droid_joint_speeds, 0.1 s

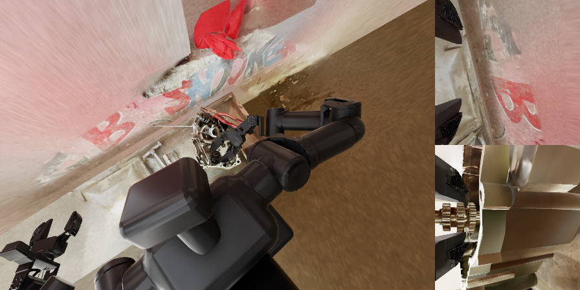R joints 44 -69 4 -115 161 18 -43, 180 -175 108, 2 85 -53, -100 2 1, 47. L joints 26 29 46 -131 16 53 -55, 371 442 228, 74 -31 -59, -38 -92 1, 82. Camera 48 -71 1009, 18 -15 -97, -64 -77 0

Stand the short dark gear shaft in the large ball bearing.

[0.01, -0.03, 0.01, -0.01, -0.01, 0.00, 0.03, 0.97, 0.00, 0.00, 0.00, 0.00, 0.00, 0.00, 0.00, 0.00]
